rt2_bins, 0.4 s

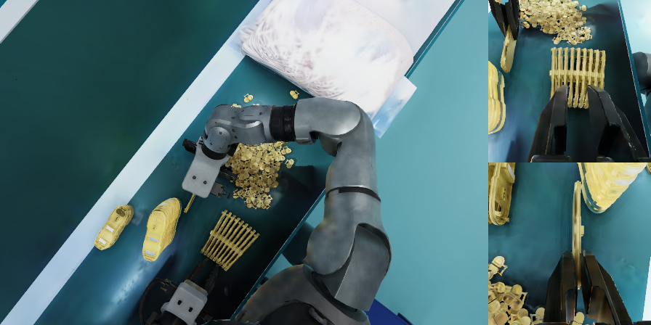R 239 -96 30, -6 58 -82, 97 23 10, 4. L 118 17 72, 7 -85 -52, -100 -9 1, 17. Camera 136 -108 759, 8 -10 -99, -78 -63 0

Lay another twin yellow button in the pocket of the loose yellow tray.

0 111 111 145 127 128 124 163 128 128 128 128 128 128 201
